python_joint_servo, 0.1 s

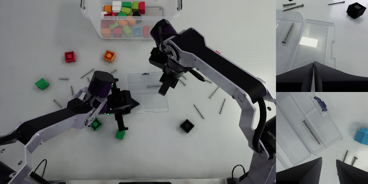R joints 31 119 87 -58 0 -29, 335 -96 56, 0 0 -100, 86 -51 0, 20. L joints -32 106 40 9 29 39, 262 23 14, 14 -68 -72, -98 -18 -2, 0. Camera 119 6 751, 24 1 -97, -3 -100 -2
right.servo_j([0.534, 2.071, 1.521, -1.005, 0.002, -0.506])
right.gripper.move(0.020)
left.servo_j([-0.553, 1.848, 0.700, 0.161, 0.514, 0.673])
left.gripper.move(0.000)

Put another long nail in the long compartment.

right.servo_j([0.442, 2.040, 1.471, -0.986, -0.006, -0.338])
right.gripper.move(0.021)
left.servo_j([-0.550, 1.857, 0.691, 0.155, 0.518, 0.675])
